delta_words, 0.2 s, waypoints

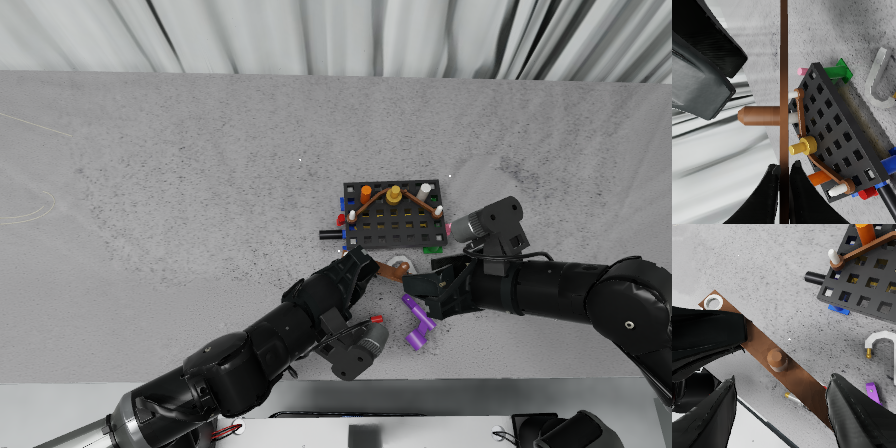R 116 530 143, -65 70 30, 74 49 47, 48. L 44 549 155, 68 47 56, -37 88 -29, 5. Camera 740, 0 93 37, 100 0 0

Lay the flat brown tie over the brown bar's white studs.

R right 0 tipaway 0 close 1 L right 4 down 7 tipnear 1 close 5
